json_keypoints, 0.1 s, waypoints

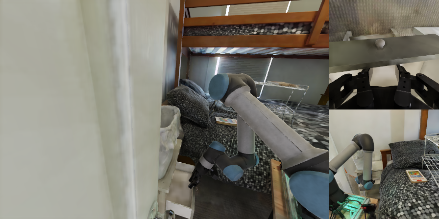R 465 16 -211, 30 31 -90, -40 90 18, 42. Camera 260 558 456, 59 -73 -34, -77 -63 4
{"arm": {"points": [428.4, -21.3, -103.0, 477.1, -12.1, -216.7, 452.1, 44.0, -205.7]}}

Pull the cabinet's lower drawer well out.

{"arm": {"points": [410.7, -29.6, -103.8, 459.0, -20.2, -217.6, 434.2, 35.8, -206.5]}}
